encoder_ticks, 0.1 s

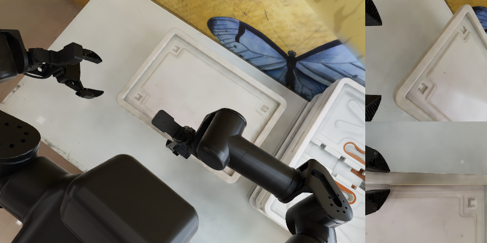R joints -58 -24 86 -119 -71 74 -17, 241 67 184, 2 35 -94, 100 -4 0, 27. L joints -49 101 -99 -113 48 -5 -18, 278 381 202, 39 -48 -79, -77 -64 1, 104. Camera 147 -29 1157, 16 10 -98, 55 -83 0
1386,1780,3022,699,1236,2895,1851,27,1493,3203,924,766,2599,1995,1840,104

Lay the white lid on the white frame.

1387,1798,2938,685,1107,2963,1759,0,1493,3203,924,766,2599,1995,1840,103
